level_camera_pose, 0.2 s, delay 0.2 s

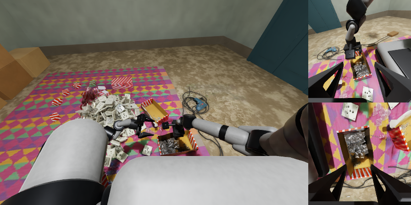R 144 705 380, -13 99 1, -1 -1 100, 63. L -13 559 336, 94 33 0, -6 16 -98, 82. Base. Camera 930, 0 72 70, 100 1 0
R536676345487599501499499600063 L497640334594533500494516402082 B500500500

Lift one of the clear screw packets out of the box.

R535683344486599500499499600064 L497646334595533500494517402082
